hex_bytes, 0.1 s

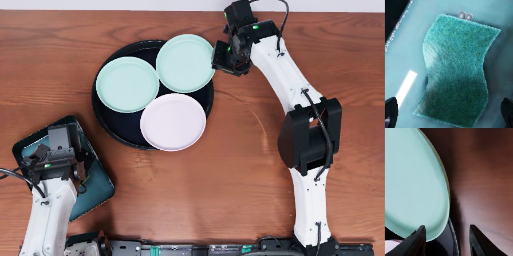R 96 807 477, -28 93 23, 94 32 -14, 37. L -300 828 171, -36 92 18, 46 0 89, 88. Camera 893, 2 94 34, 100 -2 0

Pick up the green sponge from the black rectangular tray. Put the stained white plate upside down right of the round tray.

8127FA87E8037FF7F7A0E7FC82288E8008008001F0
